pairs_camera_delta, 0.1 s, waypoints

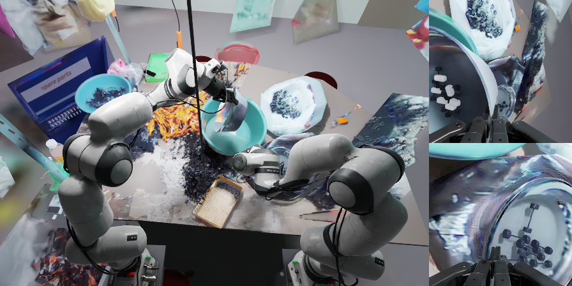R 252 140 1282, 45 18 87, 83 -44 -34, 4. L 91 -180 1131, 71 39 58, 67 -11 -74, 7. Camera 1264, -1 -55 -83

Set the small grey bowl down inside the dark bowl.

R: position x=+0 y=+0 z=+0 grip=-4 | L: position x=-3 y=-16 z=+33 rotation rx=-0.6 ry=+1.5 rz=-3.2 grip=-7
